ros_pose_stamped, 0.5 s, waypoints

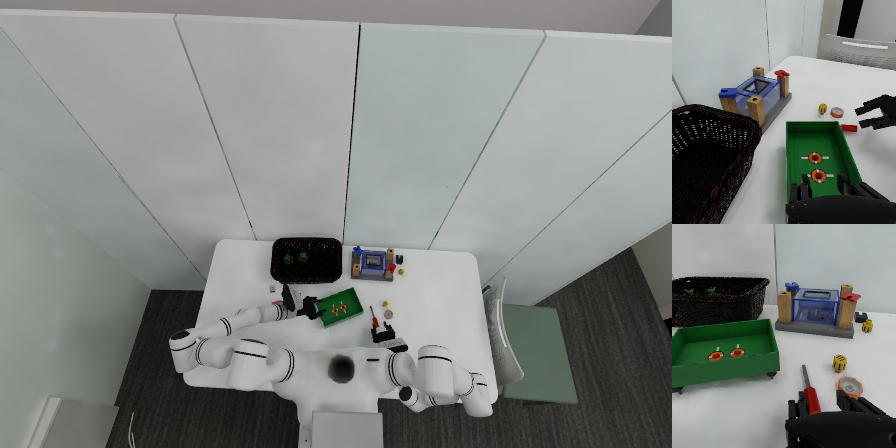R 221 -160 44, 82 22 -52, 25 -97 -1, 35. L 273 78 112, 32 -71 -62, -91 -41 -1, 32. Camera -141 22 1462, 50 1 -86, 3 -100 1
right_pose: {position: {x: 0.2212, y: -0.1604, z: 0.0443}, orientation: {x: -0.866, y: -0.108, z: -0.484, w: 0.068}}
right_gripper: {position: 0.0347}
left_pose: {position: {x: 0.2726, y: 0.0776, z: 0.1123}, orientation: {x: 0.755, y: -0.491, z: 0.366, w: 0.234}}
left_gripper: {position: 0.0316}

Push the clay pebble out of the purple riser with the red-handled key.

right_pose: {position: {x: 0.2132, y: -0.1580, z: 0.0410}, orientation: {x: -0.857, y: -0.116, z: -0.497, w: 0.068}}
right_gripper: {position: 0.0338}
left_pose: {position: {x: 0.2725, y: 0.0778, z: 0.1123}, orientation: {x: 0.755, y: -0.491, z: 0.366, w: 0.234}}
left_gripper: {position: 0.0311}
